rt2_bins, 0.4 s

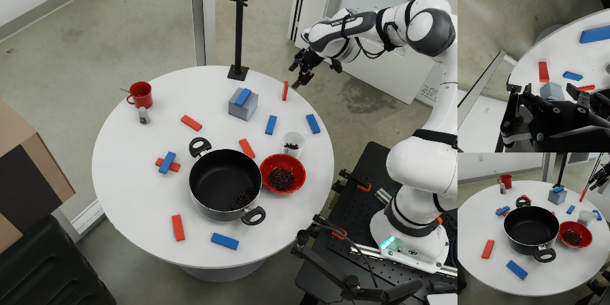R 552 -414 121, 41 27 -87, -56 83 -1, 88. Camera 170 679 1243, 30 -48 -82, -85 -53 1

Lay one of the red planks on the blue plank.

0 125 124 118 131 126 127 1
